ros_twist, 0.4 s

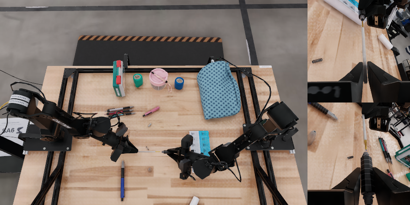R -87 -52 91, 35 86 -37, 74 -2 67, 13. L -80 95 95, -33 -86 -39, -77 1 64, 3. Camera -305 5 1044, 43 1 -90, 0 -100 -1

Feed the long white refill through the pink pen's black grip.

right_twist: {linear: {x: 0.000, y: 0.000, z: 0.000}, angular: {x: 0.00, y: 0.00, z: 0.00}}
right_gripper: {position: 0.000}
left_twist: {linear: {x: -0.005, y: -0.010, z: -0.002}, angular: {x: 0.00, y: 0.00, z: -0.01}}
left_gripper: {position: 0.000}
